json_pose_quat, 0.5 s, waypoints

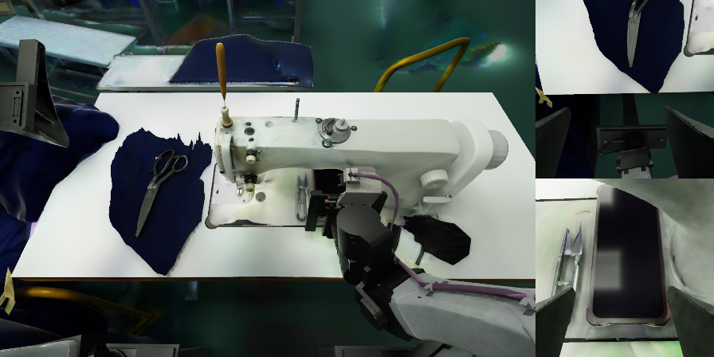R 302 -156 40, 93 1 -36, 0 -100 -3, 87. L 272 295 298, 43 -2 -90, 0 -100 2, 87. Camera 52 -19 558, 52 1 -86, 1 -100 -1
{"right": {"position": [0.302, -0.156, 0.040], "rotation": [0.010, -0.824, 0.009, -0.566], "gripper": 0.087}, "left": {"position": [0.272, 0.295, 0.298], "rotation": [0.011, 0.975, 0.005, 0.221], "gripper": 0.087}}

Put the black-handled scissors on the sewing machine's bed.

{"right": {"position": [0.301, -0.156, 0.045], "rotation": [0.013, -0.822, 0.011, -0.569]}, "left": {"rotation": [0.011, 0.975, 0.004, 0.222]}}
